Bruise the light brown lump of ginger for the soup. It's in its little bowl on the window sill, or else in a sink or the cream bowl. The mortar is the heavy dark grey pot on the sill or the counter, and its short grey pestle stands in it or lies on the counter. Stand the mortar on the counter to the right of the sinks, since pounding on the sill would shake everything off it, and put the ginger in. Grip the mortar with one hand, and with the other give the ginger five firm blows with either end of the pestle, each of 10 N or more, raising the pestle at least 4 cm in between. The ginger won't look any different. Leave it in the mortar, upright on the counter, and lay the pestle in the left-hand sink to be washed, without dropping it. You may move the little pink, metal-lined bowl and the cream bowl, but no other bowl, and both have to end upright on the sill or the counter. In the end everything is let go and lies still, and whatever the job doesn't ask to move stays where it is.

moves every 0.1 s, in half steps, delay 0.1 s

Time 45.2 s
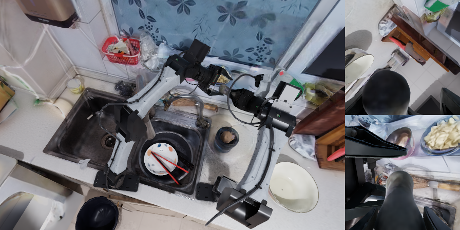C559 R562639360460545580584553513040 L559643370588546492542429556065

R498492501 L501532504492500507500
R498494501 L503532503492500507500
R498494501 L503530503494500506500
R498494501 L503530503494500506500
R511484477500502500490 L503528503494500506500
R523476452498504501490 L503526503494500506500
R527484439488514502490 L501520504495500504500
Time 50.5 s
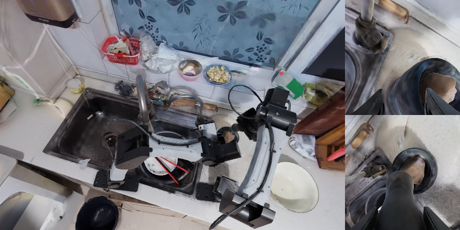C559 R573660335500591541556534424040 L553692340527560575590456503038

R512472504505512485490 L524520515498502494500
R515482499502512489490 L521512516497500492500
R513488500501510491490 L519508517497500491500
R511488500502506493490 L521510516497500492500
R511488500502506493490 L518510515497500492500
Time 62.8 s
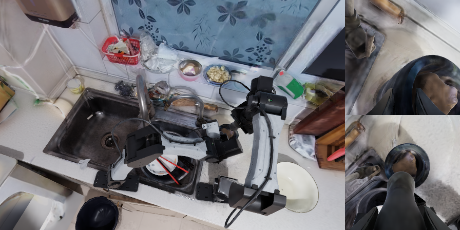C559 R571660339507595531557521421040 L559698346528557577588452503021

R507488521508504499490 L498510494498504505490
R507488519508504499490 L500510494498504505490
R506488517508502499490 L498510494498504505490
R503492514506502500490 L498510494498504505490
R501496508 L500510494498504505490
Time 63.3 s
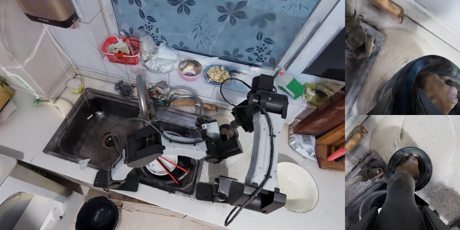C559 R571659340508594533556523420040 L559698346528557577588452503021

R499498504 L500510494498504505490
L500510494498504505490
L498510494498504505490
L500510494498504505490
R503518501494498502490 L500510494498504505490
R506534500489498504490 L500510494498504505490
R505564507477496506490 L498510494498504505490
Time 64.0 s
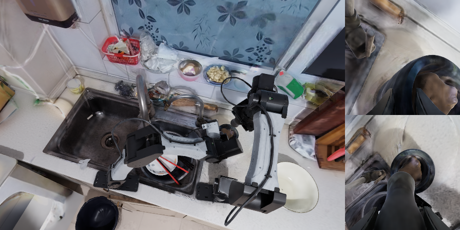C559 R572659341507594533555524420040 L559698346528557577588452503021

R501590508467494508490 L500510494498504505490
R495594510462492507490 L500510494498504505490
R494594508464492506490 L500510494498504505490
R494590506466492506490 L500510494498504505490
R490590501468492505490 L500510494498504505490
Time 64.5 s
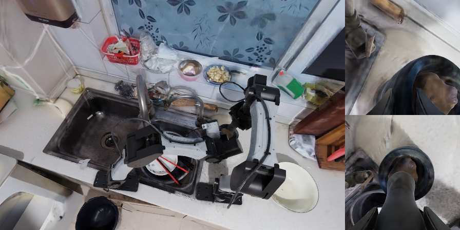C559 R573673345503599516554512417040 L559698346528557577588452503021

R490596497470492504490 L498510494498504505490
R489598493472494504490 L500510494498504505490
R488604491472494504490 L500510494498504505490
R493562486480496503490 L498510494498504505490
R496514482488496502490 L498510494498504505490
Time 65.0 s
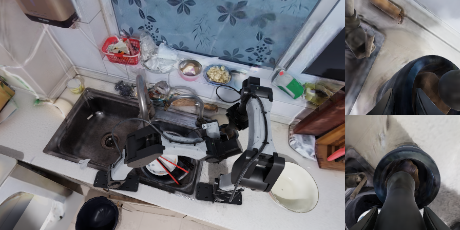C559 R572680347502599511555508417040 L559698346528557577588452503021

R498472475502498499490 L498510494498504505490
R499440468512500498490 L498510494498504505490
R501402460528500494490 L498510494498504505490
R500374453540500492490 L498510494498504505490
R496438459515498495490 L498510494498504505490
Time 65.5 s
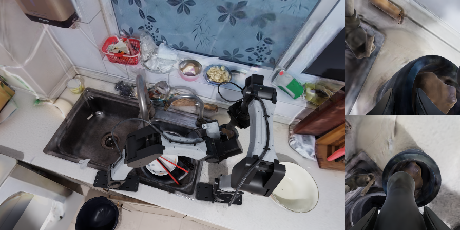C559 R573671347504597522555516418040 L559698346528557577588452503021

R493520473484494502490 L498510494498504505490
R490580491462494507490 L498510494498504505490
R492604496454494508490 L498510494498504505490
R490608497456492507490 L498510494498504505490
R490590495466494506490 L498510494498504505490
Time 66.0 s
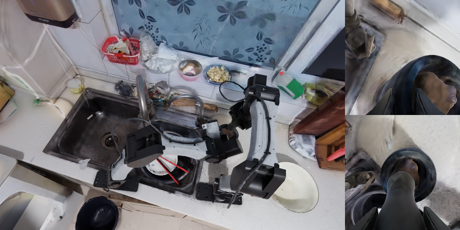C559 R573673346502599517554513417040 L559698346528557577588452503021

R492590494470494504490 L498510494498504505490
R491596493472494504490 L498510494498504505490
R490602491472494504490 L500510494498504505490
R493560486479496501490 L498510494498504505490
R496512482489496500490 L498510494498504505490
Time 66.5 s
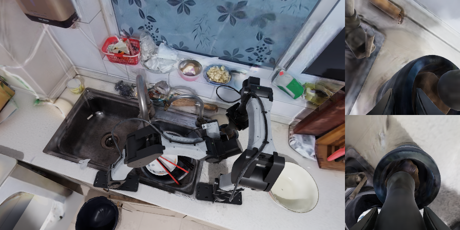C559 R572680347501599510555508417040 L559698346528557577588452503021

R498470475502498499490 L498510494498504505490
R499438468513500495490 L498510494498504505490
R501402460527500493490 L498510494498504505490
R500374451541500490490 L498510494498504505490
R500410451527500493490 L498510494498504505490
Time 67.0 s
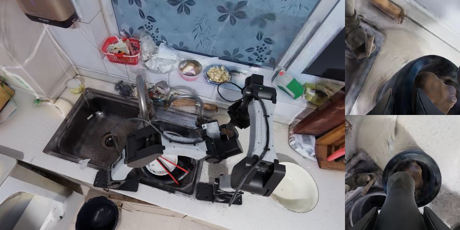C559 R573671347504597522555516418040 L559698346528557577588452503021

R497460461508498497490 L498510494498504505490
R496504476492496501490 L498510494498504505490
R497520484486496503490 L498512494498504505490
R497516486490496501490 L498510494498504505490
R497512484492496501490 L498510494498504505490
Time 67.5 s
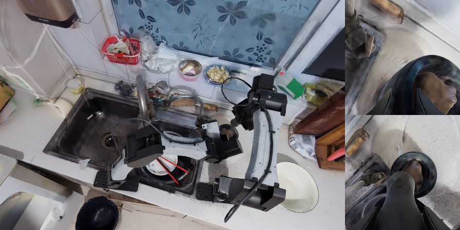C559 R573661343507594532554524420040 L559698346528557577588452503021

R497510486492496501490 L498510494498504505490
R498510488494498500490 L498510494496504506490
R499508492 L498510494498504505490
R499506496 L498510494498504505490
L498510494498504505490
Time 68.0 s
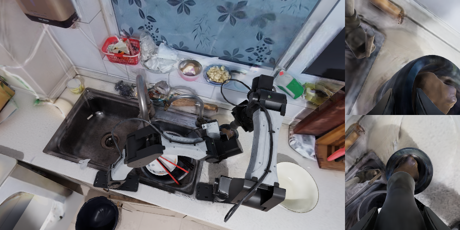C559 R572662341506595529556521420040 L559698346528557577588452503021

L498510494498504505490
L498510494498504505490
R498530505488500502490 L498510494498504505490
R495558510479498505490 L498510494498504505490
R496572514472498506490 L498510494498504505490
R497582520470498506490 L498510494498504505490
